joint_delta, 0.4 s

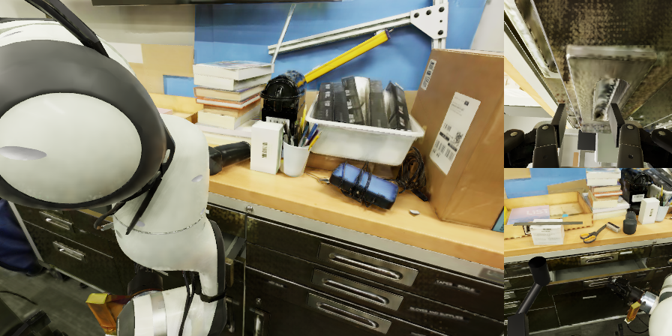R joints -28 57 6 -131 99 91 -102, 447 121 -189, 55 84 5, 5 2 -100, 45. Camera 182 -379 329, 75 46 -47, 53 -85 3

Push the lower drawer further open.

R549287492391523681515455
